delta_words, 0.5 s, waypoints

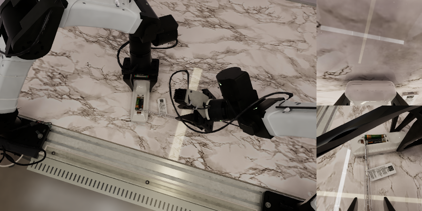R 79 654 261, -77 61 17, 21 -1 98, 33. L -35 686 355, 0 94 -34, 100 -2 -5, 51. Camera 701, 2 92 40, 100 -2 0

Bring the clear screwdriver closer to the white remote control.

R left 5 down 2 near 5 tipnear 2 ccw 2 tipleft 2 open 1 L left 7 down 5 near 2 tipnear 1 tipleft 2 close 21
